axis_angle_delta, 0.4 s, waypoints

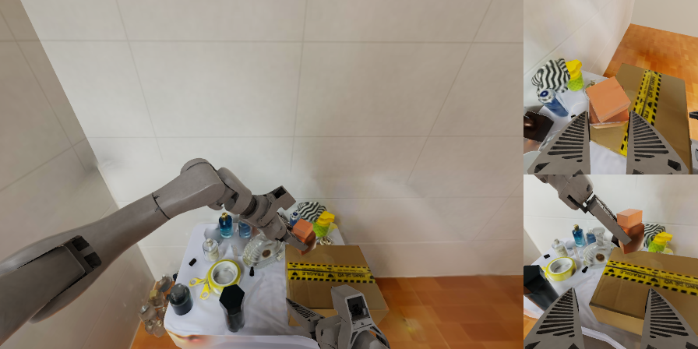R 330 -106 174, 77 21 -61, 25 -97 -3, 119. L 503 -91 199, 20 -62 -75, -93 -35 4, 67. Base. Camera 44 26 743, 84 0 -55, 0 -100 0

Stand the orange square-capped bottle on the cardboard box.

right position: 0.0 0.0 0.0; rotation: 0.22 -0.95 0.23 0.1; gripper: 12.0
left position: -3.0 -12.3 0.4; rotation: 0.50 0.87 0.01 2.9; gripper: 5.7
base: 0.0 0.0 0.0
